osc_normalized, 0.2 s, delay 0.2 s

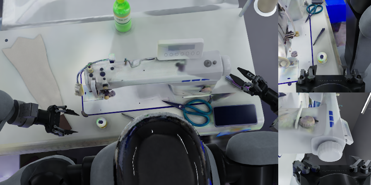R 314 -333 176, 67 74 6, -9 0 100, 93. L 201 231 112, -9 -66 -75, -99 14 0, 58. Camera -5 31 1259, 25 -3 -97, -10 -99 0

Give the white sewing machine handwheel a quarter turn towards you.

[-0.017, -0.018, -0.001, 0.000, 0.000, 0.000, -0.85, 0.000, 0.000, 0.000, 0.000, 0.000, 0.000, -0.15]
